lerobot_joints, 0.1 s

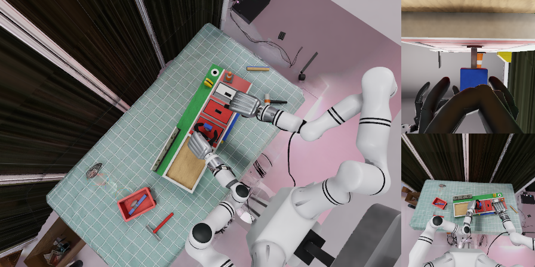R joints 33 -59 30 -132 -17 59 -77, 395 -243 181, 5 27 -96, 96 25 12, 56, tips -26 85 130, -44 129 153, -31 77 82, -45 76 74, -65 69 67. L joints -87 -115 -25 -80 4 76 11, 440 -121 142, 16 -95 -28, 99 17 -1, 54, tips 23 89 126, 46 132 147, 39 79 96, 49 70 65, 58 73 48. Camera 351 26 1123, 10 -11 -99, -77 -63 -1
{"right_j1.pos": 32.6, "right_j2.pos": -59.3, "right_j3.pos": 29.7, "right_j4.pos": -131.9, "right_j5.pos": -17.5, "right_j6.pos": 59.3, "right_j7.pos": -77.4, "right_grip.pos": 54, "right_thumb_x.pos": -25.7, "right_thumb_y.pos": 85.2, "right_thumb_z.pos": 129.9, "right_index_x.pos": -43.7, "right_index_y.pos": 129.3, "right_index_z.pos": 153.2, "right_middle_x.pos": -30.6, "right_middle_y.pos": 76.6, "right_middle_z.pos": 82.2, "right_ring_x.pos": -44.6, "right_ring_y.pos": 76.2, "right_ring_z.pos": 73.8, "right_little_x.pos": -64.6, "right_little_y.pos": 69.5, "right_little_z.pos": 67.2, "left_j1.pos": -86.9, "left_j2.pos": -114.7, "left_j3.pos": -24.6, "left_j4.pos": -79.6, "left_j5.pos": 3.8, "left_j6.pos": 75.7, "left_j7.pos": 11.2, "left_grip.pos": 54, "left_thumb_x.pos": 22.8, "left_thumb_y.pos": 89.0, "left_thumb_z.pos": 126.1, "left_index_x.pos": 45.6, "left_index_y.pos": 131.7, "left_index_z.pos": 146.6, "left_middle_x.pos": 39.4, "left_middle_y.pos": 79.5, "left_middle_z.pos": 95.5, "left_ring_x.pos": 49.2, "left_ring_y.pos": 69.5, "left_ring_z.pos": 65.0, "left_little_x.pos": 58.3, "left_little_y.pos": 73.3, "left_little_z.pos": 48.3}

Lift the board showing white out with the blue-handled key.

{"right_j1.pos": 46.7, "right_j2.pos": -64.6, "right_j3.pos": 30.3, "right_j4.pos": -131.2, "right_j5.pos": -3.0, "right_j6.pos": 71.1, "right_j7.pos": -83.0, "right_grip.pos": 59, "right_thumb_x.pos": -25.5, "right_thumb_y.pos": 85.6, "right_thumb_z.pos": 129.5, "right_index_x.pos": -43.7, "right_index_y.pos": 128.7, "right_index_z.pos": 153.1, "right_middle_x.pos": -30.6, "right_middle_y.pos": 76.6, "right_middle_z.pos": 82.2, "right_ring_x.pos": -44.6, "right_ring_y.pos": 76.2, "right_ring_z.pos": 73.8, "right_little_x.pos": -64.5, "right_little_y.pos": 69.5, "right_little_z.pos": 67.1, "left_j1.pos": -84.7, "left_j2.pos": -109.5, "left_j3.pos": -23.8, "left_j4.pos": -87.5, "left_j5.pos": 3.5, "left_j6.pos": 79.1, "left_j7.pos": 12.4, "left_grip.pos": 64, "left_thumb_x.pos": 22.5, "left_thumb_y.pos": 89.6, "left_thumb_z.pos": 125.5, "left_index_x.pos": 45.6, "left_index_y.pos": 131.5, "left_index_z.pos": 146.6, "left_middle_x.pos": 39.4, "left_middle_y.pos": 79.5, "left_middle_z.pos": 95.5, "left_ring_x.pos": 49.1, "left_ring_y.pos": 69.5, "left_ring_z.pos": 64.8, "left_little_x.pos": 58.3, "left_little_y.pos": 73.3, "left_little_z.pos": 48.3}
